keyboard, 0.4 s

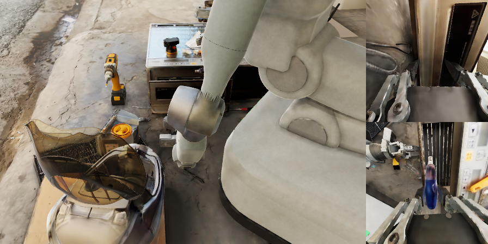R 118 578 1002, -7 100 0, -5 0 100, 32. L -4 729 959, -4 9 100, -1 -100 9, 68. Camera 795, 0 65 76, 100 0 0

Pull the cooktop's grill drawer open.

R> x32 L> d1 s29 x5
